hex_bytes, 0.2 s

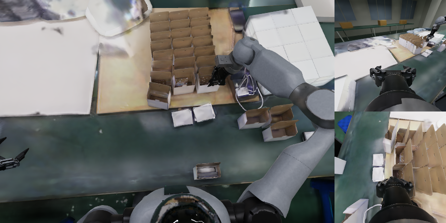R 197 1065 465, -34 94 -5, -14 0 99, 2. L -575 921 165, 34 56 76, 91 0 -41, 102. Camera 1178, 0 95 30, 100 0 0

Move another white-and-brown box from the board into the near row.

7F47ED809800800800FDD800800800800800800000
